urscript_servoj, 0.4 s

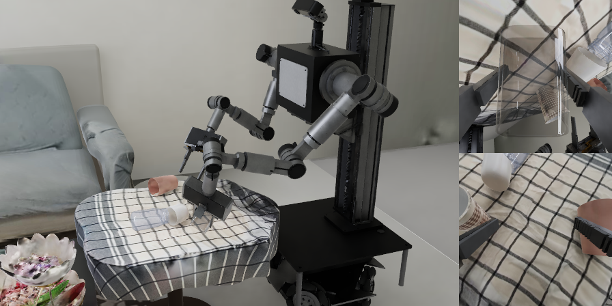R joints 113 -99 -96 -102 7 89 -21, 445 -138 115, 55 29 -78, 50 -87 3, 92. L joints -126 -107 89 -68 -19 102 -55, 489 162 65, -5 -54 -84, 68 -63 37, 60. Camera 943 1677 880, -32 -88 -34, -94 34 0
servoj([1.9642, -1.7224, -1.6807, -1.7827, 0.1219, 1.5551, -0.3711]) # right
rq_move(0) # right
servoj([-2.1921, -1.8600, 1.5464, -1.1947, -0.3332, 1.7846, -0.9633]) # left
rq_move(88) # left

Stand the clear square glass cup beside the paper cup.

servoj([2.1361, -1.7486, -1.6694, -1.6541, 0.0232, 1.7327, -0.3524]) # right
servoj([-2.1658, -1.8673, 1.4189, -1.2000, -0.3923, 1.8186, -1.0763]) # left
rq_move(203) # left
